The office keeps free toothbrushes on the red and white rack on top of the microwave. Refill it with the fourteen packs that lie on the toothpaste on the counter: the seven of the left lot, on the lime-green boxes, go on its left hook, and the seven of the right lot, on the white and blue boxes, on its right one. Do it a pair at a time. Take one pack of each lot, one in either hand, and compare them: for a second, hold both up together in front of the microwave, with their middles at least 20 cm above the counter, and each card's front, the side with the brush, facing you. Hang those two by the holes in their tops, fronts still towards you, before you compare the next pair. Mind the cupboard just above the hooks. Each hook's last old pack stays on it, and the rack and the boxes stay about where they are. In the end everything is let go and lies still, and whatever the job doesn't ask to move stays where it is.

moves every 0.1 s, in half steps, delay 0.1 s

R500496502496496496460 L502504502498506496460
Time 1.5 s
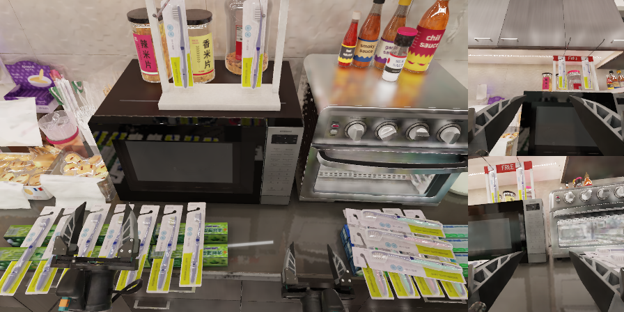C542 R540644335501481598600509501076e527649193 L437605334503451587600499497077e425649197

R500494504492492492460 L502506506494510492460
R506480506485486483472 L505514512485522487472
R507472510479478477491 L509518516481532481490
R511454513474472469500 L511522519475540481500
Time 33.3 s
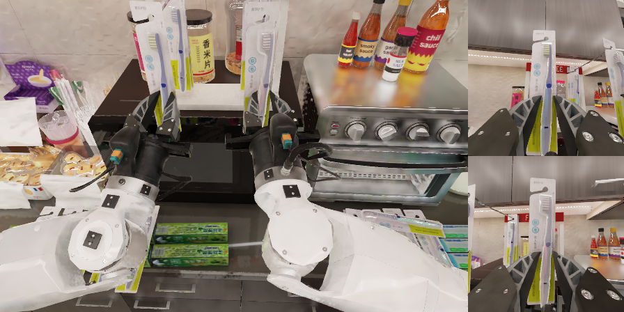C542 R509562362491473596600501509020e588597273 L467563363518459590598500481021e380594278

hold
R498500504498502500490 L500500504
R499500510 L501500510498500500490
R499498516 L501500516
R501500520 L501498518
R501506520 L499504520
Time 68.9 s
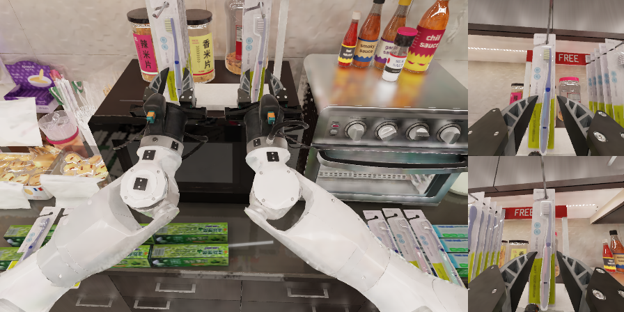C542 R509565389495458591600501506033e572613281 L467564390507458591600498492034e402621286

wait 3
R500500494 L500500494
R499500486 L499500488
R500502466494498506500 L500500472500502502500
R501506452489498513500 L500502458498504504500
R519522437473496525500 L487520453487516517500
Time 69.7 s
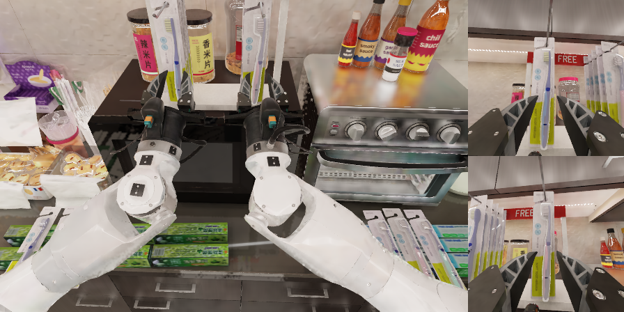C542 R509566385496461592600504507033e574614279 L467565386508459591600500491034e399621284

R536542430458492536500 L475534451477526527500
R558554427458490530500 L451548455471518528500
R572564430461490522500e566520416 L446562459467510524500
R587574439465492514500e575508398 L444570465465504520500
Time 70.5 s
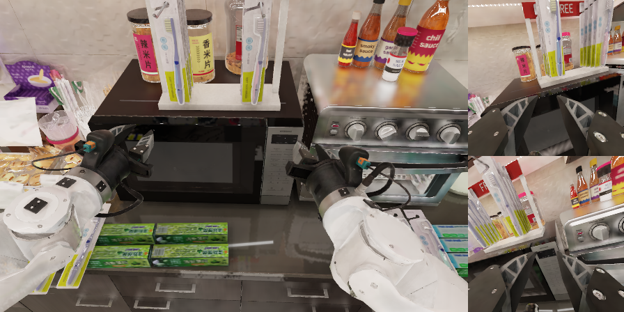C542 R536594360488513598593535507033e599609245 L448591370525509596595519474034e371606259

R598576461474494493500e540334382 L440570465462490510500
R598580461472494492500 L438570465464488510500
R610584462469496490500 L440572463462486508500
R604586460469496490500e466342462 L442572461462484506500
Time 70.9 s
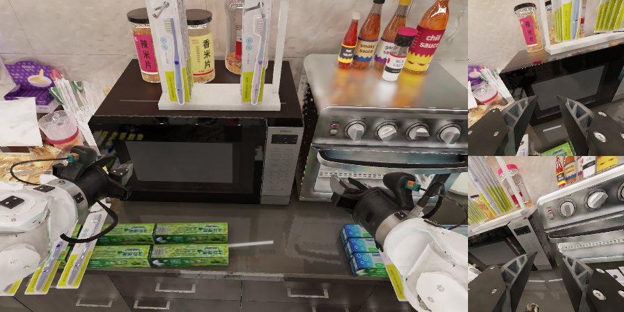C542 R557611350481535592594533507033e605576222 L433609362514541590596518477034e366597250

R608586460467496488500e463370482 L442570463464484504500
R602590460463494480500 L442572461462484504500
R604586460463496482500 L438572459462484502500
R600582463459496478500 L442572459462482500500
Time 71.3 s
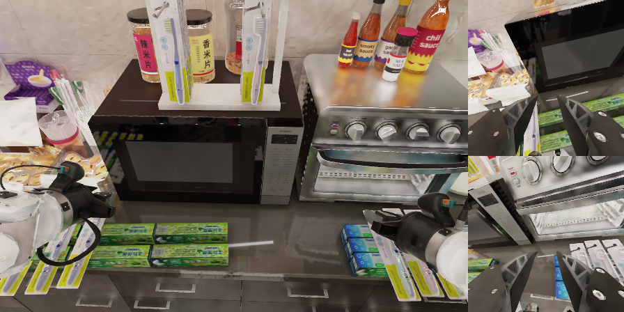C542 R574627343482556581597525504033e601559219 L423623354504562578597515483034e365593247

R596580465457496476500 L440576459462480500500
R571562474457496474500 L448574459464482494500
R553554479456500472500 L448574459464482492500
R526532495471500482500 L456566468470482492500
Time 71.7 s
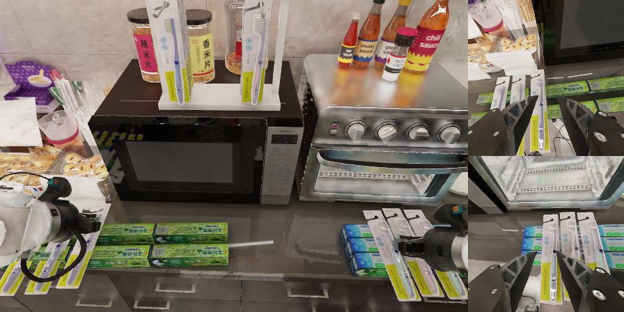C542 R592644334493582556600508501033e600557225 L412638345497581558599510492034e364591245

R508516502483500489500 L469556476475484491500
R502508502490500493500 L483540485483490491500
R502504502494500496500 L494526494490494493500
R504500502 L498514498496496496500
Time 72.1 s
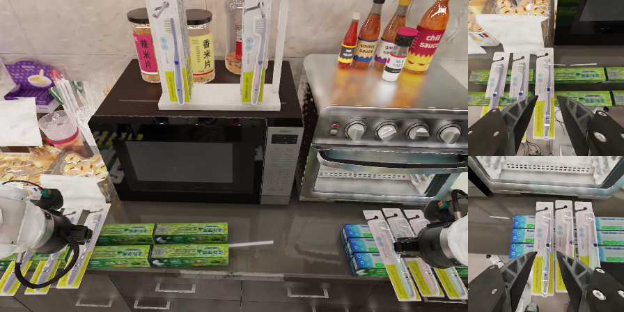C542 R594648334500589545600500501033e600557231 L406649341497590544600503501034e364592245

L500506500
hold
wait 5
R500514502 L502514500
R500526502 L500526502500500498500
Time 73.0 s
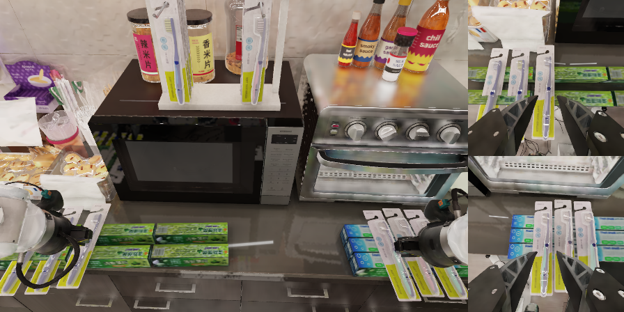C542 R594648334500589545600500500033e600557232 L406650341497590543600502501034e364592245

R500540500 L500538500
R500546500 L498544500
R500540498 L500538498
R500530498 L500528498
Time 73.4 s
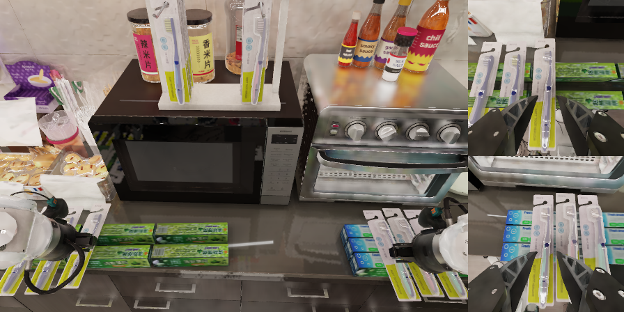C542 R594655334500590545600500501033e601560234 L406657341498590543600502501034e364593245

R500518502 L500516500
R500512500 L502512500
R500506500502500500467 L500504502500500498467
R500502500500500500467 L500502500500500498467
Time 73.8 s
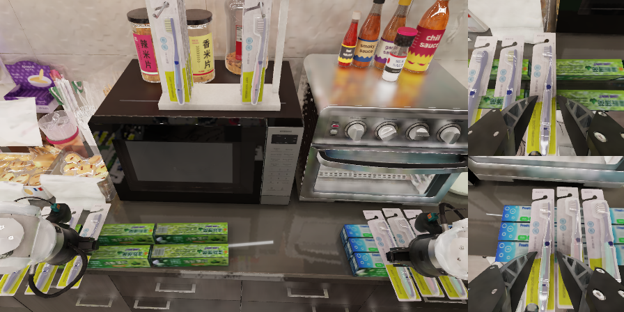C542 R594658334500590545600500501027e602562235 L406660341498590543600501501027e364594245

R500502498500500502480 L498500500500500500480
R500502500500500502480 L498500500500500500480
R500502500500500500480 L498500500500500500481
hold
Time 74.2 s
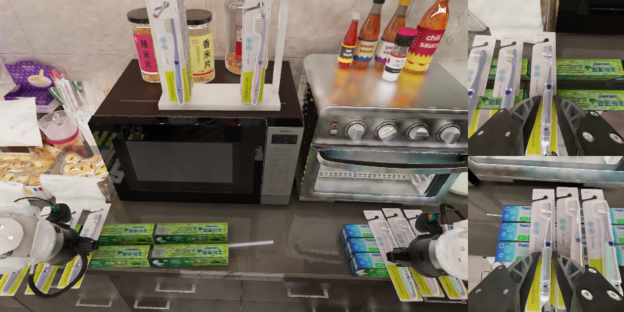C542 R594658334500589545600500501020e602562235 L406660341499590543600501501021e364594245

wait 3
R500494500 L500494500
R500486500 L500488500
R500468498502492496490 L502464500
R498456496504482492490 L504444500504502498490
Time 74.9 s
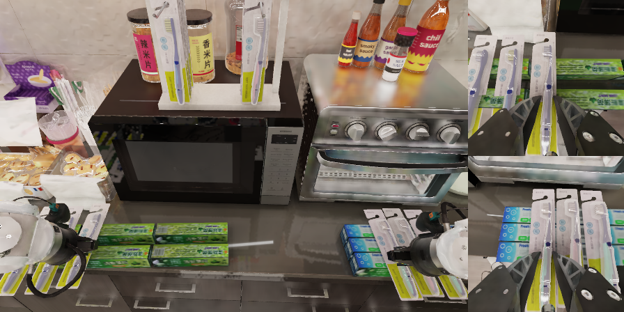C542 R594657334499589545600500502020e601561234 L406659340499591542600501501021e364592244

R479446485513464487490 L516440497520506493490
R460446472523450487490 L523446489531510488490
R438448465532456500490e484468421 L529454484537516488490
R432452466537466512490 L531462486539516488490
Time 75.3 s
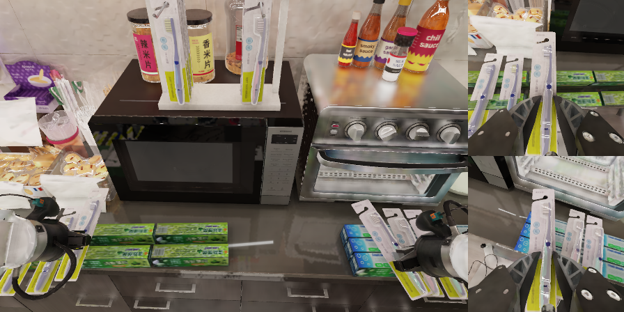C542 R587646331491582556595491529020e599555225 L410647340508581558600493496021e364578236

R425456476539476522490 L538468492539514486490
R423460484539484526490 L542468498541512486490
R420460498542492530490 L546468504543512486490
R418460508542498532490 L550466507543510484490
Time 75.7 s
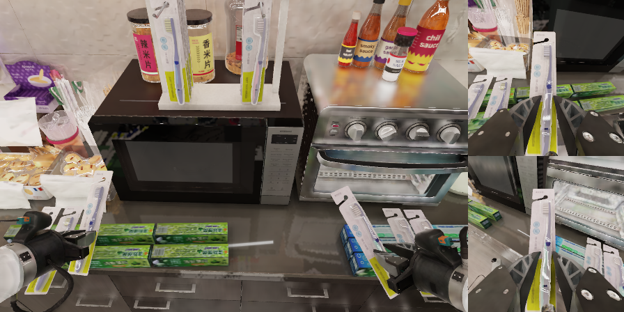C542 R569634329467554577590495542020e598555214 L419637341523553581597486481021e366567227

R415462521540502534490 L555466513543508482490
R413464529540506534490 L559466517543508482490
R414464537540510532490 L563466521543506484490
R414466539540512530490 L566464527543502486490
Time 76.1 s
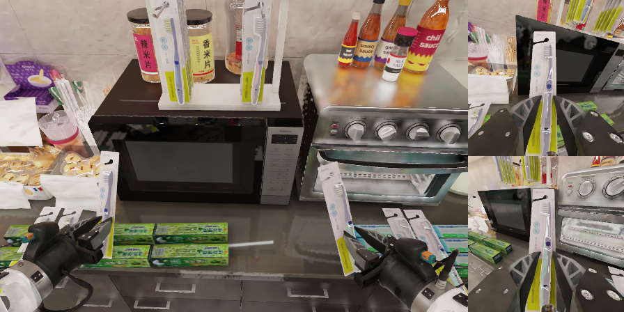C542 R554626335462523590592502539020e602566216 L429629344532524592594483472021e365573231

R414468543537516526490 L570462528541498486490
R414470545533518522490 L572462530541496488490
R414466547533520518490 L576462532538492492490
R417468551531522512490 L578462532534488494490
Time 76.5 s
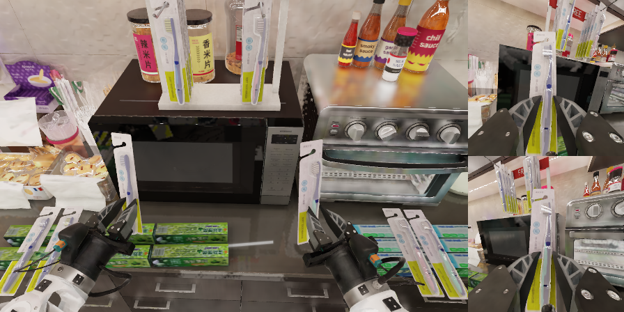C542 R536618344472491596596508528020e605595228 L443620350530492595594486469021e365594243

R415470549526524507490 L584458530530482500490
R412472547522526501490 L584462530524478507490
R422478540516522493490 L571468522516478507490e577606554
R434484534507518490490 L557474519508480508490e574584544
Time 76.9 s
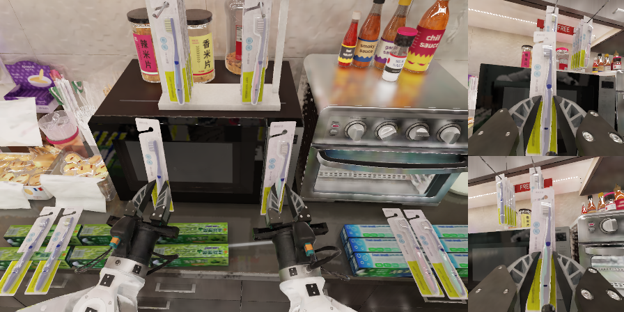C542 R519612353490473596599506512020e591626245 L459613356518474595598496480021e376619257

R459490524503514490490e442544537 L535482512504486506490
R471492514502508494490e461528520 L522486507504492504490
R492500508 L508494504
L504496500
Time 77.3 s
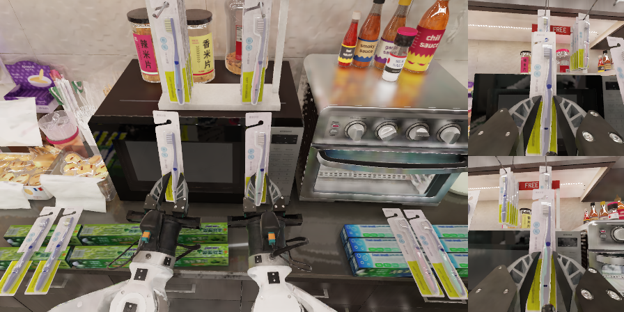C542 R511610357496470595600501504020e580635253 L466610359511471595599501489021e386629263

hold
hold
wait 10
R496482500502498498490 L496484504502502498490
R492466500506496496490 L492468506504506496490
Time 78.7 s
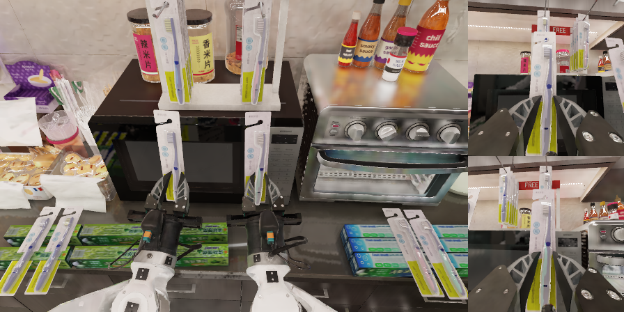C542 R510610358497470595600500504020e580635253 L466609359510471595599500489021e385629263

R490426499514492499490 L484426509512512491490
R488396499518488499490 L480396509517516489490
R496374500520488503490 L490376505520516491490
R506370504521490509490e501488518 L504374498518514495490
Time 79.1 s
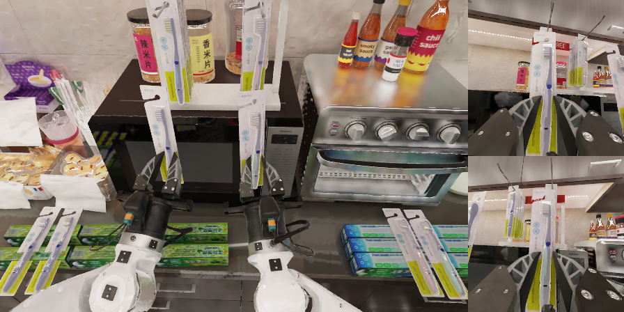C542 R508594358490462592599498510020e581632256 L464593360517462591598496480021e382623264

R510378507515492509490e491492523 L512380501514504499490e511496523
R509388512506494508490 L514392507506496504490e526506535
R503406512500498504490 L513414509500494502490
R499424512498500500490 L507430510498492502490
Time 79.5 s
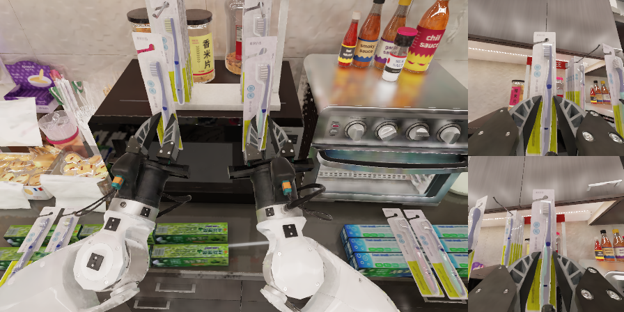C542 R509570361487456589599501514020e580629262 L466568362519456588598498479021e384621270

R498450506498500500490 L505460510496494502490
R500466504498500500490 L502474506498496502490
R498486502 L500490504
R500490498 L498496502
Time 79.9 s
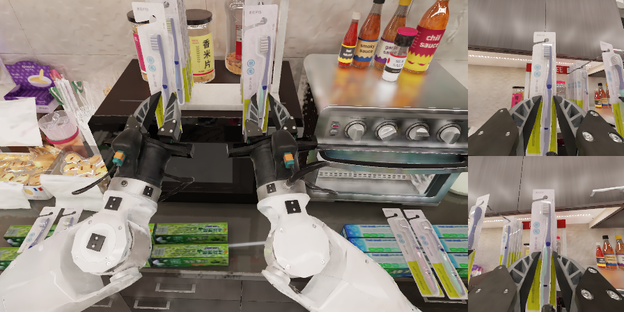C542 R509563362487458590599500514020e578626267 L467563363517459589598500482021e387620275

hold
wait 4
R498500506 L498500508
R499500512 L499500512
R501502518 L499500516
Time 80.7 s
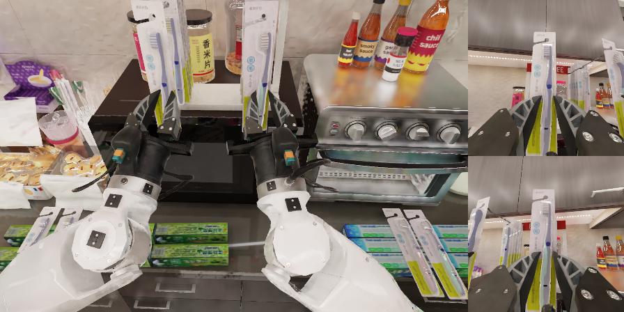C542 R509562363487458590599501514020e578626267 L466563364516459590598500482020e388619275

R501502518 L501498518
R499506520 L501504520
R499510522 L501510522
R500512528 L501510526
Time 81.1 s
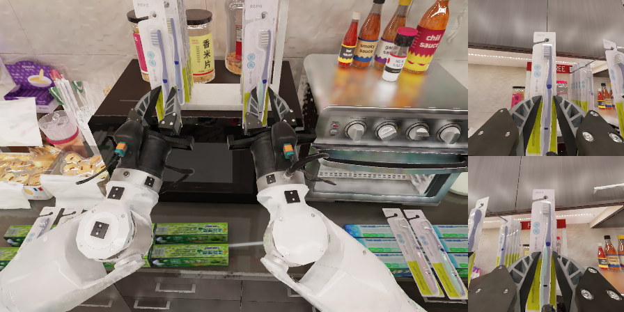C542 R509563366487457590599501514020e577626269 L466563368516459590598499482020e389619276

R500510532 L504508530
R500506542500504500490 L504502540500498500490
R501504552500508500490 L503502548500492500490
R499502558500510500490 L503502554500490500490
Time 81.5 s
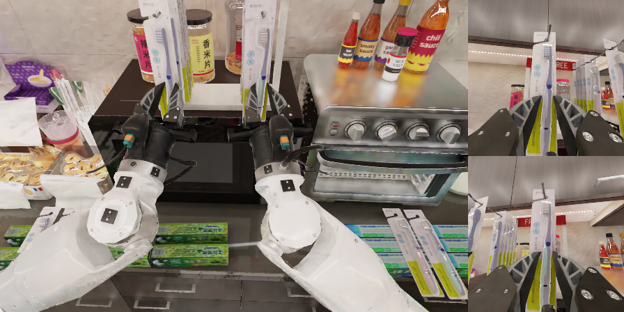C542 R509564374489457590599501513020e574626271 L466564375515459590599499484020e391620279

R499502560500510500490 L503504558500490500490
R498502544500508500490 L502502544500492500490
R500504528e477504511 L503502526e523508511
R499502512e486506503 L503500512e512508503
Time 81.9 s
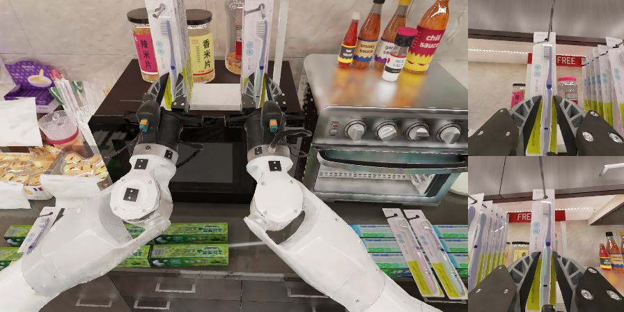C542 R509564383494457590600501507020e568625277 L467565385509458591599499490020e398620284

R502504506 L500500504
hold
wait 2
R502502500500500498515 L502500498500500502515
R500502500500500498515 L502500498500500502515
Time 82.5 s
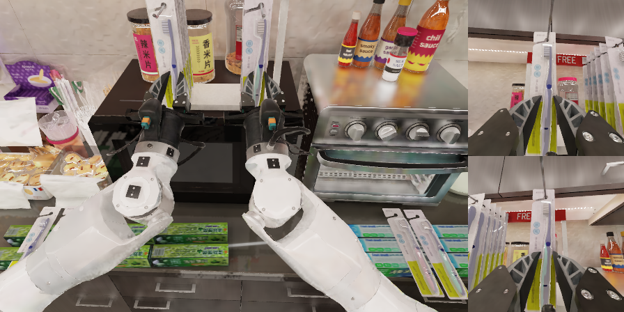C542 R509564384494457590600501507022e567625277 L467565386509459591600499490022e399621284

R502500500500502500512 L502500498500500500512
hold
hold
hold
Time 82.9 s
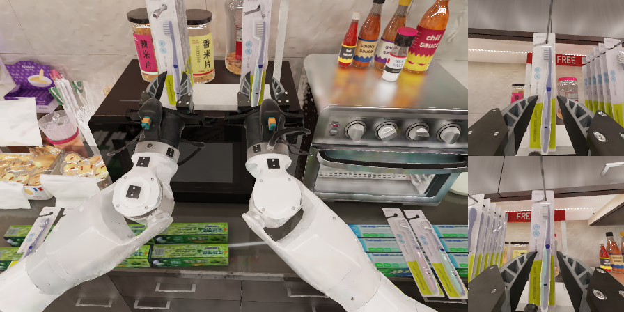C542 R509564384495457590600501506034e567625277 L467564386509459591600500490034e399621284

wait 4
R500500492 L500500494
R499500484 L499500486
R498500468498494492500 L498502472498504504500
R502502458493492486500 L496502460496506508500
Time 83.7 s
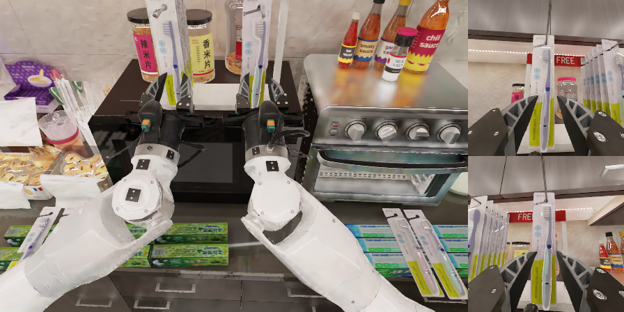C542 R508565382494458591600500507034e569625276 L467565383510459591599500490034e397620283

R517510453484484469500 L486512457483516521500
R523520453473474451500 L478526457470524534500
R560532455469482452500 L452538459466516534500
R572540452468488458500e590438419 L444554461464508530500
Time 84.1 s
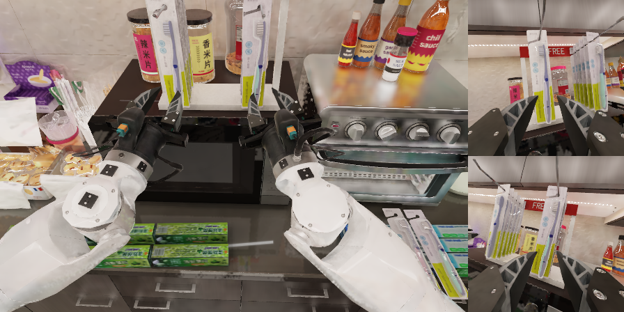C542 R512570374473478594595477522034e585618266 L464570375526478594596514477034e384614274

R586556457466496464500e572444416 L434566466461500526500
R596562461466502470500 L428568466463494522500
R600570465467508476500 L424570468465490516500e465466442
R602570464467512482500 L422574468463486514500e471470447
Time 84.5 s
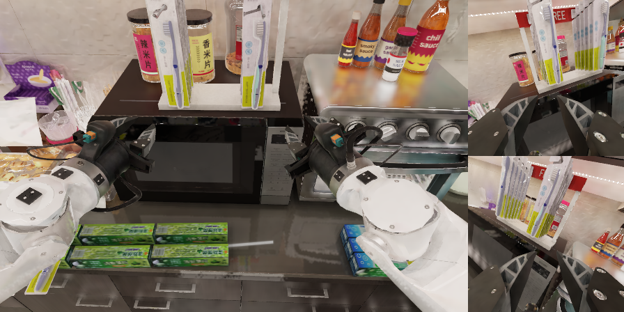C542 R530583365469510594586461533034e600605249 L450586368527511596593524471034e371604261

R600576465467512486500 L422572468465484512500
R604574464469514488500 L420570468466482510500
R606576464468518492500 L418574466466480508500
R606576464468520494500 L418572466466480506500
